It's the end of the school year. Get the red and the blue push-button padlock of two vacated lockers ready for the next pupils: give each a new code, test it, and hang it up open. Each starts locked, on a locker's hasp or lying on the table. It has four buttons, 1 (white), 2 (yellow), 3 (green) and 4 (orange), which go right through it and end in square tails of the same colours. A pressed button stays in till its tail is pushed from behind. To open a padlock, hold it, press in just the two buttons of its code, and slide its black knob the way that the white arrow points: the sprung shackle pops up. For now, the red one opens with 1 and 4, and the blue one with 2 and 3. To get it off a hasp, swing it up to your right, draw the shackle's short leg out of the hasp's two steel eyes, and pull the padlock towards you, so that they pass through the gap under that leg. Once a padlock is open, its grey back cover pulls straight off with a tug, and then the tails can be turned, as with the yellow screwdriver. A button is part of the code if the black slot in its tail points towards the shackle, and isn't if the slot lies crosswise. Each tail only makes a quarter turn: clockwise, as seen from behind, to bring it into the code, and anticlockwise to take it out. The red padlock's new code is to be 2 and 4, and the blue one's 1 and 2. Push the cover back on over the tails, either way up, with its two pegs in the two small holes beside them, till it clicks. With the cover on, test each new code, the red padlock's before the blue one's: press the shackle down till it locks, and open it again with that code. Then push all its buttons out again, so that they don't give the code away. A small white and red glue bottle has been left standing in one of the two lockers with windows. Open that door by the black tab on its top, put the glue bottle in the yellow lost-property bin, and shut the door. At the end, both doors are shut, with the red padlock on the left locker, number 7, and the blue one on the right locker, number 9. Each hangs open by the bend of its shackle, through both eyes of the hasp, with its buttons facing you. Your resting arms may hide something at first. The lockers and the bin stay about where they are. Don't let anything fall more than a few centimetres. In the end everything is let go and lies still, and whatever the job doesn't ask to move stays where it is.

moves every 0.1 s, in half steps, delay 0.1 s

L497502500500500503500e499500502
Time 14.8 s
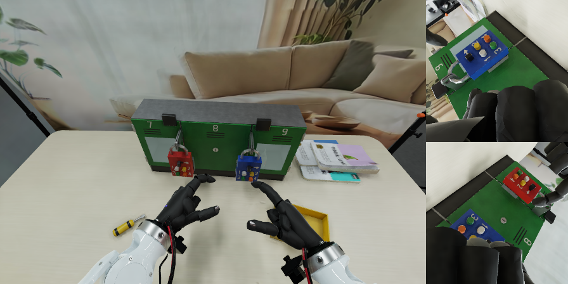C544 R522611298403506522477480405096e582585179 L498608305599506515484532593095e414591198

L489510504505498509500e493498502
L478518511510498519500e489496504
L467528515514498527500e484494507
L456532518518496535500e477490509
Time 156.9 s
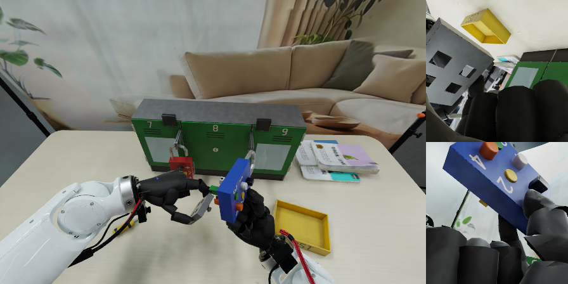C544 R512581298497409540589479460021e592584207 L488605299576544452548510587054e400582221

L496542505521506528490
L496540505521506528490
L496538505523506529490
L495538503523508529490
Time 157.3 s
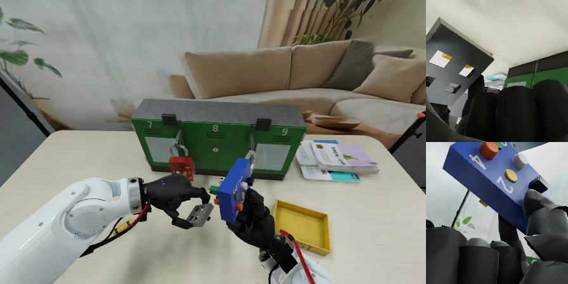C544 R512581298497409540589479460021e592584207 L486615301562567459550507586054e400582222

L495536503521508528490
L496536505521506528490
L496536505523506529490
L496536505521508531490
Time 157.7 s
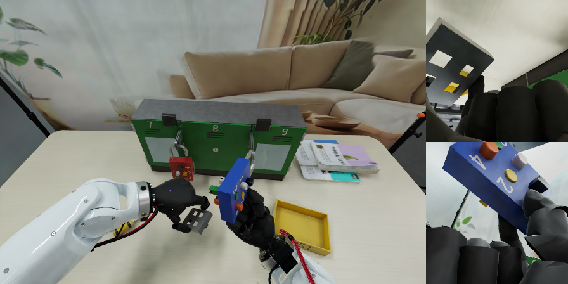C544 R512581298497409540589479460021e592584207 L483623302543585469552505585054e400582223

L496534507520506529490
L496534507521506528490
L496534505521508528490
L496534505521508528490
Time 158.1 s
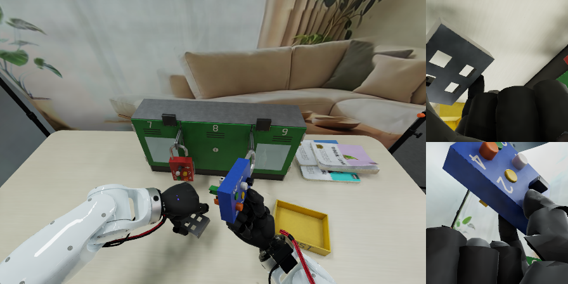C544 R512581298497409540589479460021e592584207 L481630304524595480555504584054e400582224

L498530506519506524490
L502528504515506520490
L504518501508504512490
L503516500505502507490
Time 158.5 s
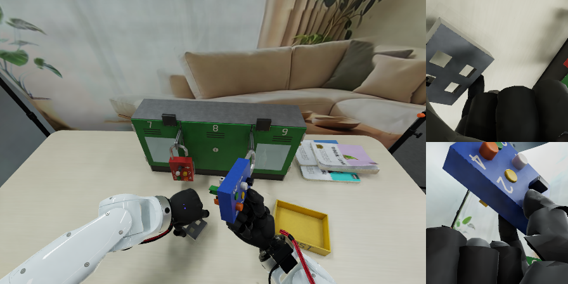C544 R512581298497409540589479460021e592584207 L479637306504600494558503581054e401582225

L502518501505502504490
L503518500503502503490
L503510500
L503510500
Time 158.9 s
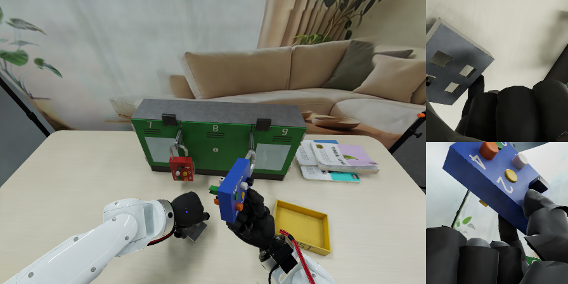C544 R512581298497409540589479460021e592584207 L479641306500600496559503581054e402582225

L504512501
L504516498
L504514498
L504508498500500500526
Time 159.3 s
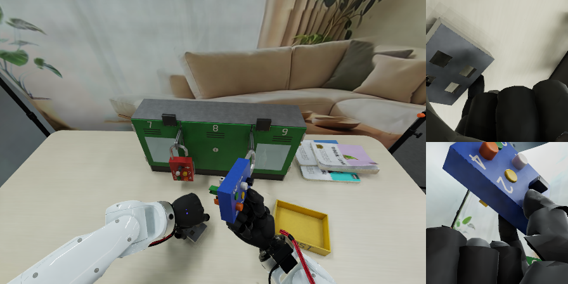C544 R512581298497409540589479460021e592584207 L479643306500600497559503581054e402583225

L504504498500500500526
L504502498500500500519
hold
hold
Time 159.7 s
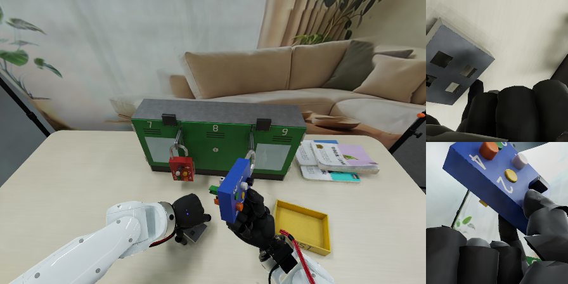C544 R512581298497409540589479460021e592584207 L479643306500600497559502581074e403583225

hold
hold
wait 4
L499486502
L497470503
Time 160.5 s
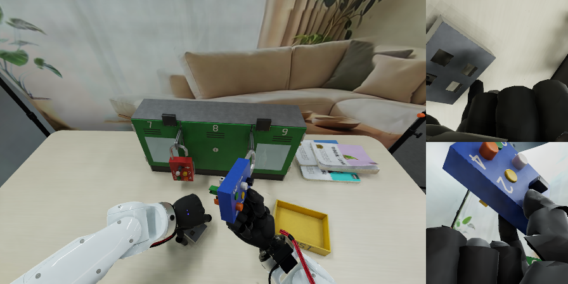C544 R512581298497409540589479460021e592584207 L479644306500600497559502581074e403583225

L497460503500500497500
L498458506498498493500
L502460501493496486500
L505462497488496480500
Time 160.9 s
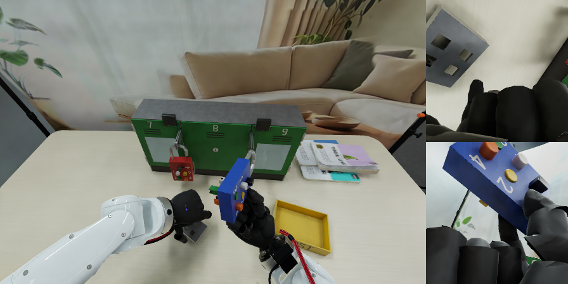C544 R512581298497409540589479460021e592584207 L480637306504600494558503581074e401582225

L506466492485494474494
L506466492484492472494
L506464492483492470495
L508464494482492472500
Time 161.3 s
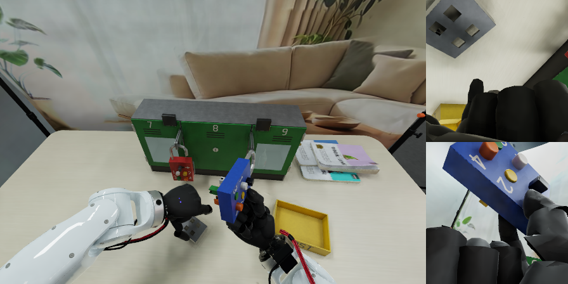C544 R512581298497409540589479460021e592584207 L482630303524595483555502584069e400582223

L507464495482492472500
L506464492483492470500
L506464492483492470494
L505464494483492470494
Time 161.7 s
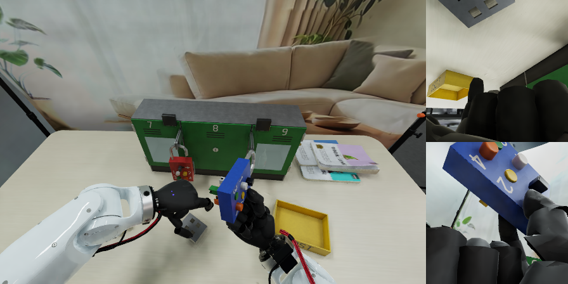C544 R512581298497409540589479460021e592584207 L485622301545584472550502586065e400582221

L505462494483492470500
L505462494482492472500
L505462494482492472495
L505462494483492470494
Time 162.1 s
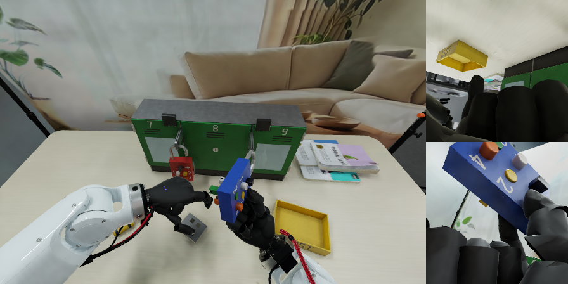C544 R512581298497409540589479460021e592584207 L487614299564568464546504589059e400583218

L507462495483492470495
L505460497481492469500
L505460497481492469500
L504462495482492472500
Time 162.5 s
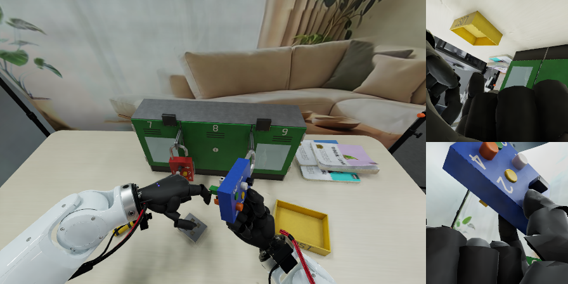C544 R512581298497409540589479460021e592584207 L489606297579546460543506590052e400583215

L504460495482492472494
L504458495483492470494
L504458495483492470500
L503456497481492469500
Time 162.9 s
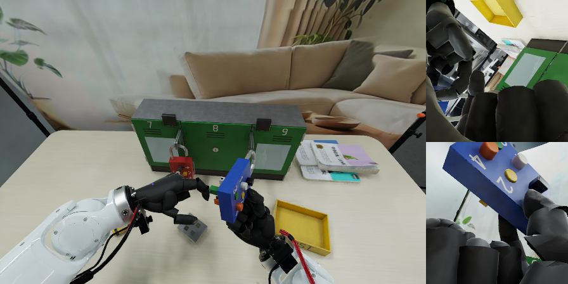C544 R512581298497409540589479460021e592584207 L490597296589522459539510591045e401584212

L503456497481492469494
L503458497483492470494
L501456498483492470500
L501456498483492470500
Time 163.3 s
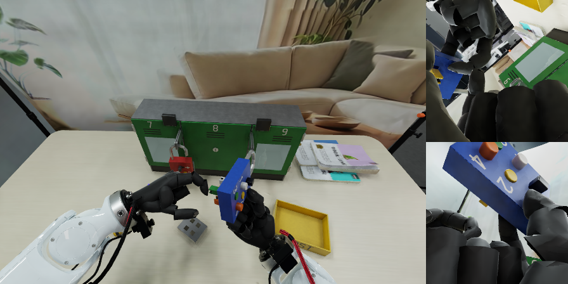C544 R512581298497409540589479460021e592584207 L491589295593496463537514592039e403586208

L501456498483492470494
L500456497481492469494e505502481
L498456499481492469500e505502481
L500460497482494472500
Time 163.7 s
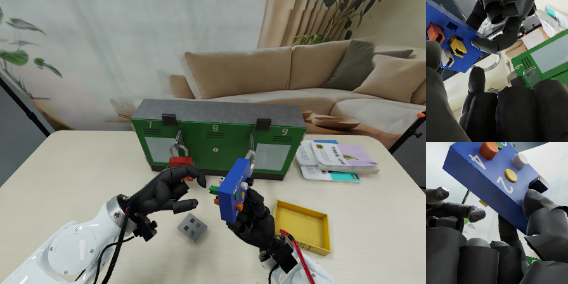C544 R512581298497409540589479460021e592584207 L491580295591470471535519592033e405587204

L500458497483492470495
L497458497483492470495
L497474497490496481500
L497490500
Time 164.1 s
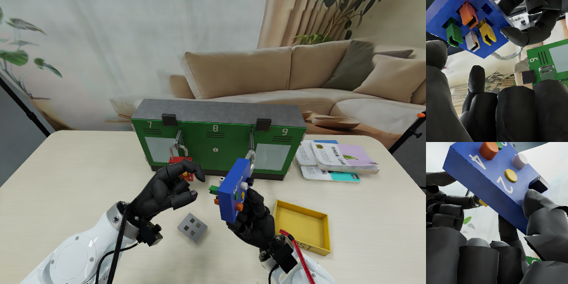C544 R512581298497409540589479460021e592584207 L491572294584450480536523590027e408588200

L497496503
L497496503
L497498503
L497498503
L497498503
L499496502
L499496502
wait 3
L518492491501500498491
L537486484501500498491
L535490482
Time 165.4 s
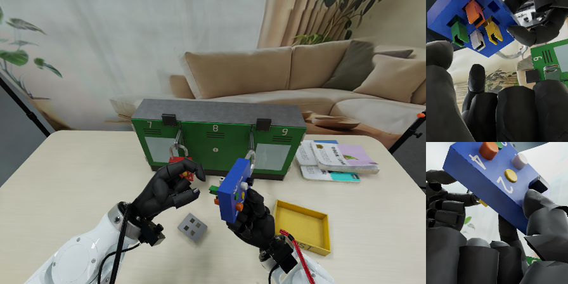C544 R512581298497409540589479460021e592584207 L493570294583448481535523591020e409589199

L521494487
L511500493
L507502495
L503502497498502499493
